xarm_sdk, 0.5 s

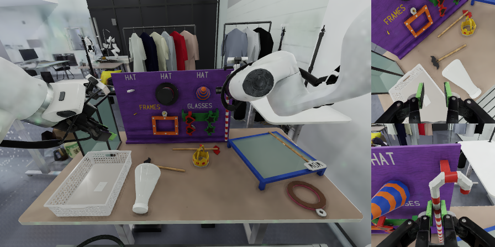R 645 -193 326, 94 -2 -34, 0 -100 5, 12. L 364 243 293, 63 -24 -74, -60 -76 -26, 36. Camera -74 -17 558, 88 2 -48, 1 -100 -4
right.set_servo_cartesian([645.3, -193.1, 325.8, 171.8, -70.2, 7.7])
right.set_gripper_position(128)
left.set_servo_cartesian([363.5, 242.6, 293.2, -160.9, -38.3, -50.3])
left.set_gripper_position(372)

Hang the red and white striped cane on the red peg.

right.set_servo_cartesian([665.4, -194.9, 324.5, 169.2, -69.5, 10.6])
right.set_gripper_position(0)
left.set_servo_cartesian([363.0, 241.8, 292.5, -160.9, -38.2, -50.7])
left.set_gripper_position(375)
